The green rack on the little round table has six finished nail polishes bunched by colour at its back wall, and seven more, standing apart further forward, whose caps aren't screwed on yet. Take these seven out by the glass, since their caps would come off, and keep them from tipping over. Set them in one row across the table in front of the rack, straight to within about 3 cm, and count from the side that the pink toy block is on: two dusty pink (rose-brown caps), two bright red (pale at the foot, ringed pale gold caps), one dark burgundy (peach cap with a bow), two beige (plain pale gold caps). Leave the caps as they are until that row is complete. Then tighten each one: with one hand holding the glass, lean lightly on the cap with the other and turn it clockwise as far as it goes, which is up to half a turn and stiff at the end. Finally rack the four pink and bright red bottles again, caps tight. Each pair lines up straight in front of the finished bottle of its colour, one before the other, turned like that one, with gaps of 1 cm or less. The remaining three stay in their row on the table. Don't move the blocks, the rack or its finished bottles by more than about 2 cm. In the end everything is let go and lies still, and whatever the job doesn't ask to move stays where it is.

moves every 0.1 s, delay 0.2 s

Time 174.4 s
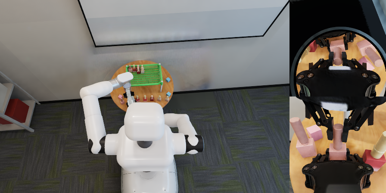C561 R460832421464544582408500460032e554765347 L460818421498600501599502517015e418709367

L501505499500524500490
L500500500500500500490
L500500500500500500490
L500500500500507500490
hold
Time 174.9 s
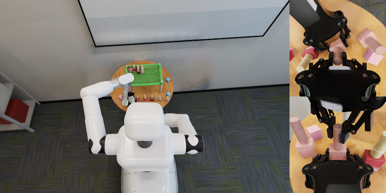C561 R460832421464544582408500460032e554765347 L460818421499600501599501489015e418710368

L500502500500508500490
L500505500499516499490
L500500500500500500490
L500500500500500500490
L500500500500506500490
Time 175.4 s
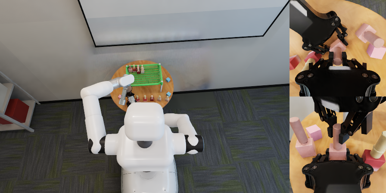C561 R460832421464544582408500460032e554765347 L460819421499600501596501473015e419710368

hold
hold
hold
R500500500500500500514 L500500500500500500515
R500500500500500500507 L500500500499500499515
R505499488500500500505 L500489500499500499512
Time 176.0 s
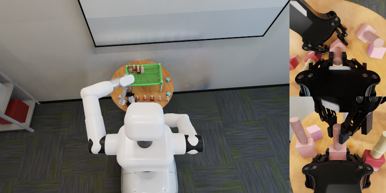C561 R460832421464544582408500460032e554765347 L460819421499600501596501471015e419710368

R511499476 L500479500
R502501471499495500500 L486477498
R493501474499492500500 L476483496
R491499481500493500500 L475490495
R489500490500494500500e501503496 L480495495
